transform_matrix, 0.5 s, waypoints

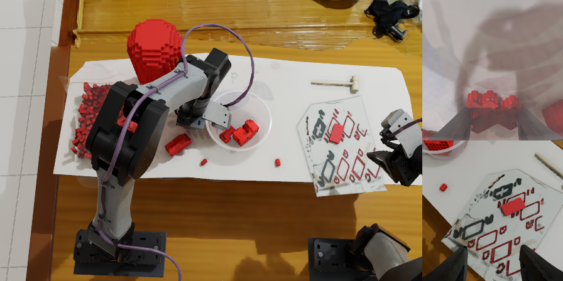R 210 -288 174, 44 46 -77, 72 -70 -1, 42. L 329 129 15, 1 18 -98, -99 12 1, 38. Camera -47 50 933, 33 2 -94, 4 -100 -1
right matrix: 0.537 0.718 0.442 0.210 0.548 -0.696 0.465 -0.288 0.641 -0.008 -0.767 0.174; gripper: 0.042
left matrix: -0.117 -0.993 0.011 0.329 -0.977 0.117 0.180 0.129 -0.180 0.011 -0.984 0.015; gripper: 0.038

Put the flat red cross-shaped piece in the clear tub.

right matrix: 0.537 0.719 0.441 0.210 0.548 -0.695 0.465 -0.288 0.641 -0.008 -0.768 0.174
left matrix: -0.117 -0.993 0.009 0.328 -0.977 0.117 0.180 0.126 -0.180 0.012 -0.984 0.085; gripper: 0.000
